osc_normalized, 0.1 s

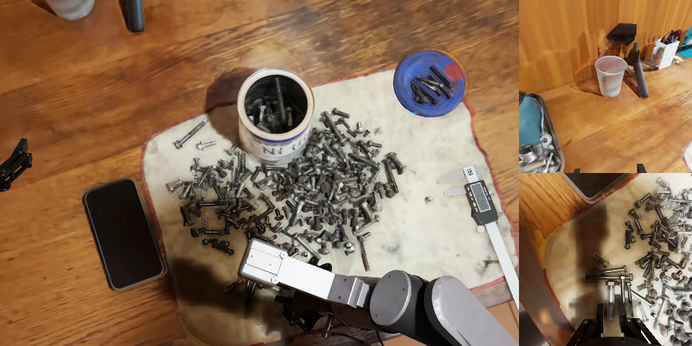R 256 -17 35, 24 43 -87, 88 -47 1, 17. L 466 331 127, 79 -21 -58, -25 -97 1, 70. Camera 115 37 1056, 29 -3 -96, -12 -99 0

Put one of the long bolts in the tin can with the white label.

[0.005, 0.001, -0.018, 0.000, 0.000, 0.000, 0.56, 0.000, 0.000, 0.000, 0.000, 0.000, 0.000, -1.00]
